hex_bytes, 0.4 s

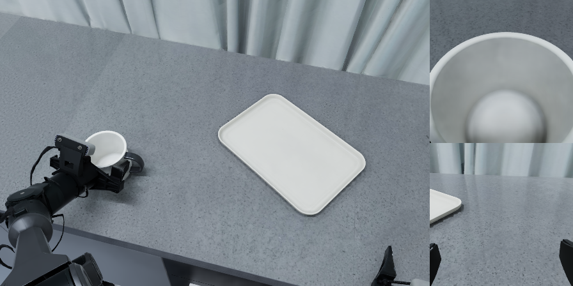R 363 638 211, 29 15 95, 96 -6 -29, 100. L -233 667 441, 31 52 80, 93 2 -37, 88. Camera 720, 0 81 59, 100 0 0

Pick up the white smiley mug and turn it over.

8008008008008008000008357F87F78018077EA87B
